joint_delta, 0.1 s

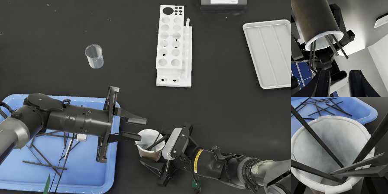R joints 31 119 -43 -44 -51 18, 311 22 44, 37 83 -41, 91 -41 -2, 54. L joints -8 105 -58 -74 64 -31, 318 53 145, 7 -88 -48, 90 -15 40, 20. Camera 5 -3 862, 48 5 -87, 4 -100 -4

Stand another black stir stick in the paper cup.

R500500500500500500499 L516485462581492562501
